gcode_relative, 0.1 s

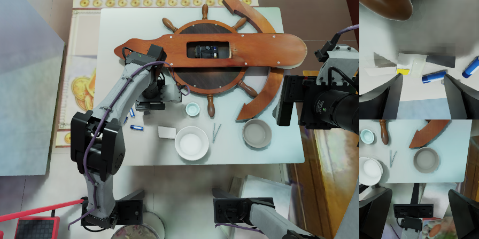R 271 -275 318, 49 0 -87, -3 -100 -1, 87. L 393 129 39, -9 3 -100, -100 0 9, 61. Camera 148 -1 768, 23 -1 -97, -1 -100 1

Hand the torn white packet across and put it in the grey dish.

T2 G91 G1 X-0.1 Y0.5 Z0.4 A0.1 B0.1 C-1.1 S60.7
